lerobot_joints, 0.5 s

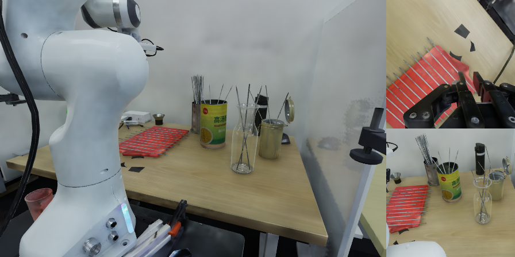R joints 15 -3 17 -127 0 112 -24, 392 245 273, -17 -14 -98, -82 57 6, 20. Camera -218 -335 386, 85 43 -31, 45 -89 0
{"j1.pos": 15.5, "j2.pos": -3.0, "j3.pos": 17.0, "j4.pos": -126.5, "j5.pos": 0.2, "j6.pos": 112.1, "j7.pos": -24.5, "grip.pos": 22}

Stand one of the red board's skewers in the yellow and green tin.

{"j1.pos": 18.5, "j2.pos": -3.3, "j3.pos": 19.6, "j4.pos": -130.7, "j5.pos": -6.2, "j6.pos": 118.5, "j7.pos": -40.7, "grip.pos": 23}
